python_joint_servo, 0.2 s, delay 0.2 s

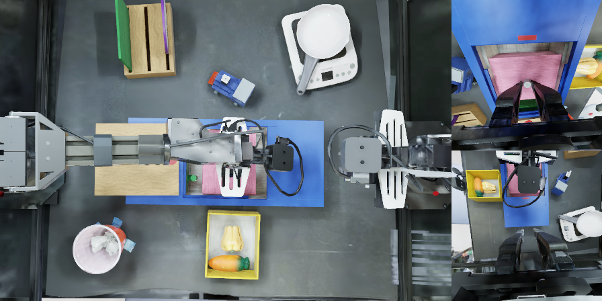R joints -3 -40 39 2 63 0, 2 -219 218, 0 45 -89, 100 -2 -1, 21. L joints 3 29 -13 -4 72 3, 5 -15 85, -6 -3 -100, -100 2 6, 15. Camera -17 -1 848, 6 -1 -100, 0 -100 1
right.servo_j([-0.047, -0.705, 0.686, 0.027, 1.096, -0.007])
right.gripper.move(0.021)
left.servo_j([0.045, 0.501, -0.229, -0.064, 1.263, 0.060])
left.gripper.move(0.015)

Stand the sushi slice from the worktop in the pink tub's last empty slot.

right.gripper.move(0.020)
left.servo_j([0.044, 0.553, -0.313, -0.063, 1.288, 0.056])
left.gripper.move(0.000)
